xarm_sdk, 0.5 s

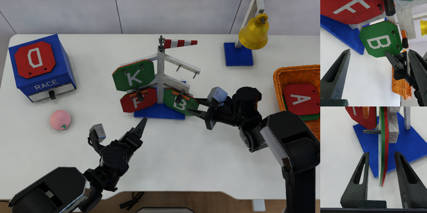R 408 -80 97, 39 86 -33, 89 -44 -11, 35. L 324 86 152, 86 -38 -34, 12 -48 87, 79. Camera 39 25 1035, 36 0 -93, -1 -100 0
right.set_servo_cartesian([408.4, -80.2, 97.0, -161.1, -69.6, 45.8])
right.set_gripper_position(310)
left.set_servo_cartesian([324.2, 85.5, 152.2, 111.2, -21.7, 57.8])
left.set_gripper_position(693)

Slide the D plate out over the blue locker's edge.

right.set_servo_cartesian([385.2, -131.2, 117.2, -160.5, -69.3, 44.9])
right.set_gripper_position(318)
left.set_servo_cartesian([383.5, 212.0, 164.9, 123.3, -48.0, 59.4])
left.set_gripper_position(848)
